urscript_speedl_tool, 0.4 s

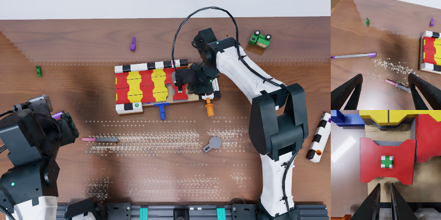R 73 744 355, -34 94 -4, -10 1 99, 16. L -306 582 191, -25 68 69, 94 1 33, 68. Camera 794, -2 93 35, 100 2 0

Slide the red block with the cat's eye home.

speedl(in_tool([0.031, 0.002, 0.010, 0.00, 0.00, 0.00]), a=5) # right
rq_move(214) # right
speedl(in_tool([0.000, 0.000, 0.000, 0.00, 0.00, 0.00]), a=5) # left
rq_move(66) # left
